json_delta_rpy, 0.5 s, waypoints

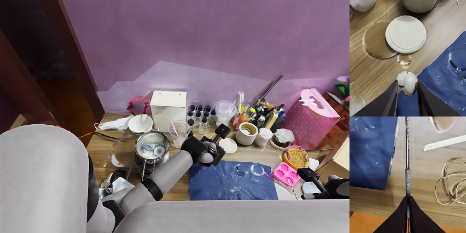R 226 -357 75, 4 6 -100, 7 -100 -6, 2. L 460 -113 74, 44 -50 -75, -74 -67 1, 24. Base. Camera 63 59 686, 70 0 -71, -1 -100 -1

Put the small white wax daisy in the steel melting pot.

{"right": {"position": {"x": 120.6, "y": 55.0, "z": 30.9}, "rotation": {"roll": 9.6, "pitch": -28.6, "yaw": 12.5}, "grip": 0.00}, "left": {"position": {"x": -6.7, "y": 117.4, "z": 86.4}, "rotation": {"roll": 5.3, "pitch": 3.6, "yaw": -6.4}, "grip": 0.00}}
